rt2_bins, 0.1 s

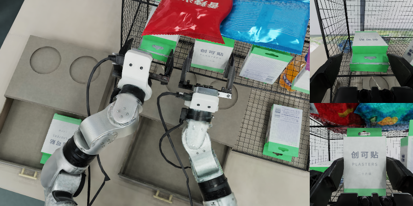R 445 1 264, 89 4 45, 6 -100 -2, 71. L 439 120 246, 99 -5 -14, -5 -100 1, 81. Camera 73 16 934, 34 9 -94, 26 -97 0

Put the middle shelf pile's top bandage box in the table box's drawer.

0 128 128 128 128 128 128 51 129 128 128 128 129 129 0
